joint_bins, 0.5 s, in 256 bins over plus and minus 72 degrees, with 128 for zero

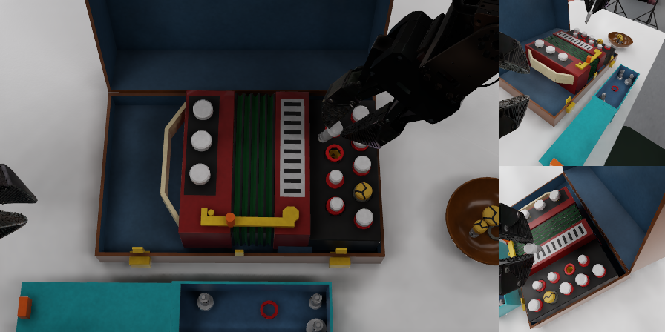R joints -94 -43 108 -88 174 22 -51, 473 -76 161, -1 43 -90, -48 -79 -37, 14. L joints -89 84 -111 -100 -14 -43 -19, 380 243 156, 23 -70 -67, -50 51 -70, 29. Camera 159 0 861, 36 2 -93, 3 -100 -1

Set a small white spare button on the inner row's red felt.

113 153 150 142 136 139 125 0 130 133 125 118 174 157 102 80
